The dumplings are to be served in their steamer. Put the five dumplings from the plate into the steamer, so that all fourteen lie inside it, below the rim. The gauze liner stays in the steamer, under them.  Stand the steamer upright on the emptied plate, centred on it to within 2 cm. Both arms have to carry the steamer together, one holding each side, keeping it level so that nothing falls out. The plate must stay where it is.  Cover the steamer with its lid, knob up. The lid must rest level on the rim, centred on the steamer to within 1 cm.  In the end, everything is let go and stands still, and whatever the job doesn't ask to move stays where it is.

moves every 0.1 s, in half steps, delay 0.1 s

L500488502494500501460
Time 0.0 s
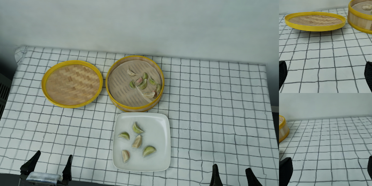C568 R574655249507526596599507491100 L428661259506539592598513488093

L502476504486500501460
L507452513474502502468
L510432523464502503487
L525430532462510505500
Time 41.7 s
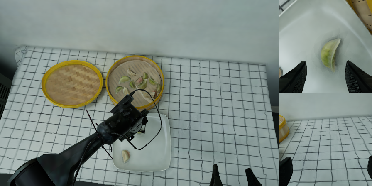C568 R573655249507526596599507491100 L496681285503600504569495572048

L506538505
L504536502
L502530500496498502500
L500528498
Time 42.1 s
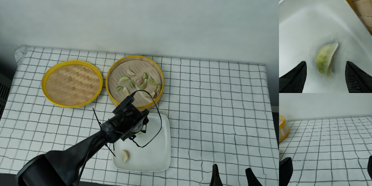C568 R573655249507526596599507491100 L497684286503600504568495573048

L500526498
L500526498
L500528498
L500524498
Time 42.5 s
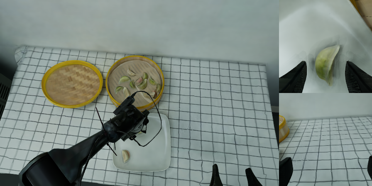C568 R573655249507526596599507491100 L497687286503600503568495573048

L500520496
L500514496
L500512496498498500495
L500510496498498500495
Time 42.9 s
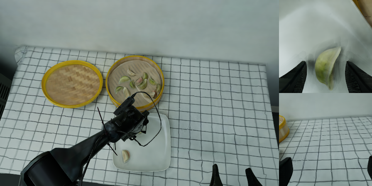C568 R573655249507526596599507491100 L497688286503600504568495573047

L500510496498498502490
L500508498498500502490
L500506498498500500490
L500502500498500500490
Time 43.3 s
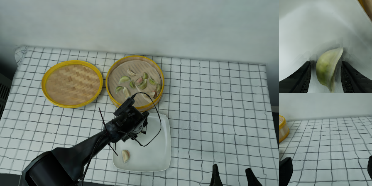C568 R573655249507526596599507491100 L497689286503600503568496573032

L500500500498500500490
L500500500500500500490
L500500502500500500490
L500500502500500500490
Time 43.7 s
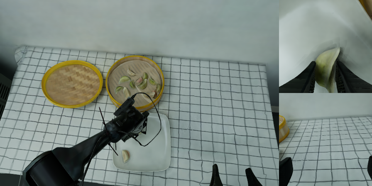C568 R573655249507526596599507491100 L497689286502600503568496573023

L500500500500500500495
L500500502500500500495
L502500502500500500495
L500500502500500500505
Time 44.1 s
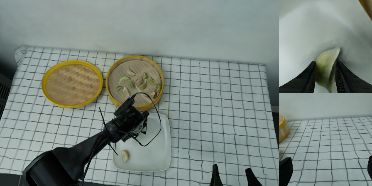C568 R573655249507526596599507491100 L497689286502600503568496573023

L502500502
hold
L500478500502502498500
L500458500
L500426500508512495500
L500396500510524495500
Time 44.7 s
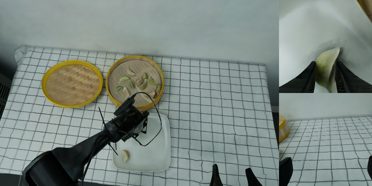C568 R573655249507526596599507491100 L497686286503600503569496573023

L501392508512536497500
L499398516512544501500
L497416534514550503500
L492426551514552505500
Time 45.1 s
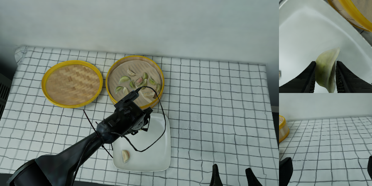C568 R573655249507526596599507491100 L499671288506600507582491556023

L490446569514550505500
L489464579514550505500
L489484583514550505500
L489490585514552505500
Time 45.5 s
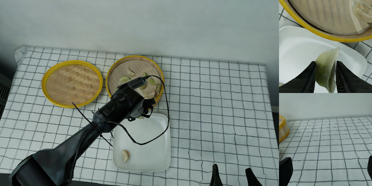C568 R573655249507526596599507491100 L498665300508599513595488530023

L493496583514552503500
L495500581514550503500
L498522564508546505500
L500540550505544506500
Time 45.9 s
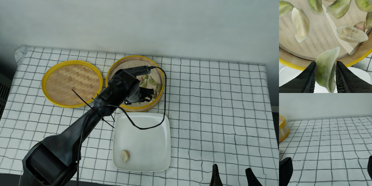C568 R573655249507526596599507491100 L497666314510598518599489503023

L502534526500530504500
L503534510498518502500
L506530499498508502500
L508530499
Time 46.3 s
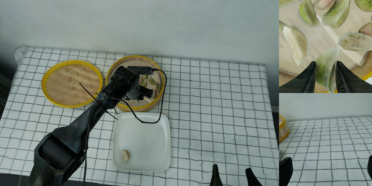C568 R573655249507526596599507491100 L497674317509599514599492490023

L508530497498502500500
L504528498498502500500
L504518496
L506514495498502500500
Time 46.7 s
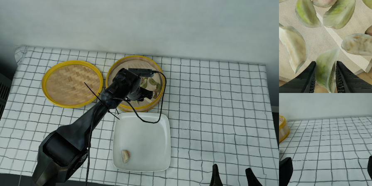C568 R573655249507526596599507491100 L496679317508599513599494490023

L506512495
L507514493
L507512493500502500500
L507514493
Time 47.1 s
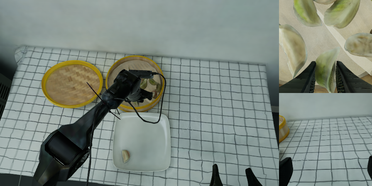C568 R573655249507526596599507491100 L497682316507599512599494490023

L507512493498502500500
L505506494498502500514
L504500496500502500510
L504496498500502498505
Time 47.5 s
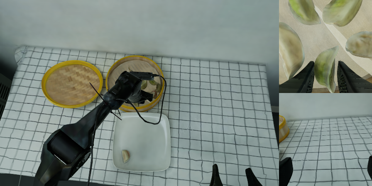C568 R573655249507526596599507491100 L497684316506599510599495489033

L506494497
L506494497
L504494498
L504494498
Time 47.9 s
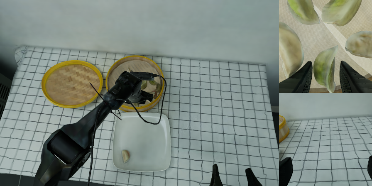C568 R573655249507526596599507491100 L497684316507599510599494489033

L502494498
L502494500
L502494500
L500496500
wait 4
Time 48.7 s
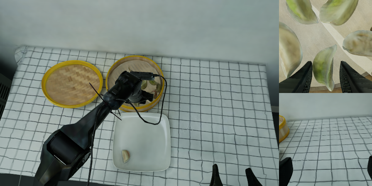C568 R573655249507526596599507491100 L497683315507599510599494489033

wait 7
L500482500
L498464500
L495428490504498498517
L492398481509498493517
L488408457505494494509
L486436435500492496500
